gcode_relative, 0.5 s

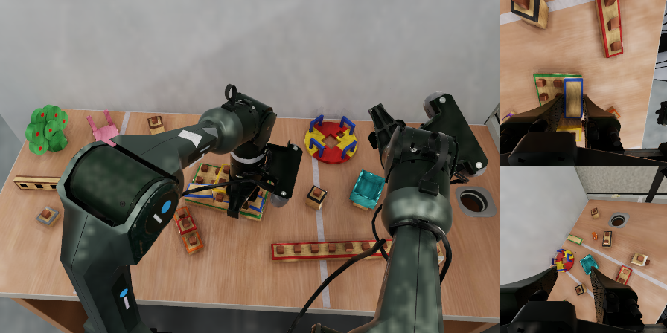R 286 -243 202, 61 -20 -77, -74 -50 -46, 53. L 283 0 62, -1 3 -100, -98 20 2, 30. Camera -112 -31 712, 58 3 -81, 6 -100 0

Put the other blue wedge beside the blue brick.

T1 G91 G1 X0.0 Y0.0 Z0.0 A0.0 B0.0 C0.0 S53.9
T2 G91 G1 X1.0 Y0.7 Z-9.5 A0.0 B0.0 C0.0 S0.5
